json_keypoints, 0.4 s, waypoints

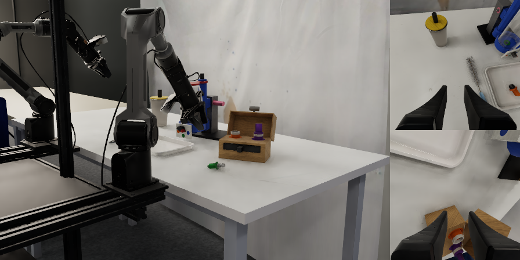R 361 -138 100, 51 -8 -86, 80 41 44, 29. L 245 278 248, 67 -4 -74, -9 -100 -3, 25. Camera -523 -1103 349, 65 73 -20, 75 -66 0
{"right": {"points": [299.4, -127.9, 202.9, 340.7, -147.9, 89.3, 380.4, -127.8, 110.9]}, "left": {"points": [164.3, 282.4, 337.3, 242.5, 255.6, 247.5, 246.5, 300.4, 248.8]}}

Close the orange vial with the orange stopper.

{"right": {"points": [258.8, -81.6, 183.9, 317.7, -101.5, 78.2, 341.0, -60.7, 95.4]}, "left": {"points": [164.4, 282.1, 337.2, 242.5, 254.9, 247.3, 246.5, 300.6, 248.7]}}
